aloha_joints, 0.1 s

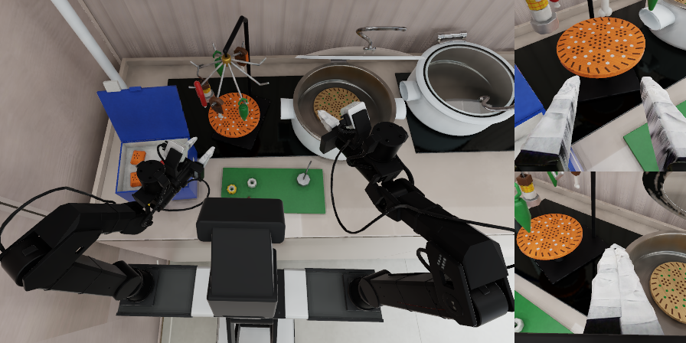R joints 21 81 -50 -27 10 -5, 379 -166 293, 84 52 -18, 52 -85 0, 0. L joints -35 88 -23 -58 8 6, 338 135 199, 87 -44 -22, -47 -88 -8, 50. Camera 9 -31 844, 37 2 -93, 3 -100 -1
[-0.612, 1.538, -0.410, -1.017, 0.140, 0.109, 0.49, 0.364, 1.413, -0.865, -0.476, 0.176, -0.084, 0.00]

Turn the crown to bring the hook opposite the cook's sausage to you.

[-0.535, 1.473, -0.459, -0.861, 0.037, 0.149, 0.50, 0.455, 1.483, -0.873, -0.558, 0.163, -0.085, 0.00]
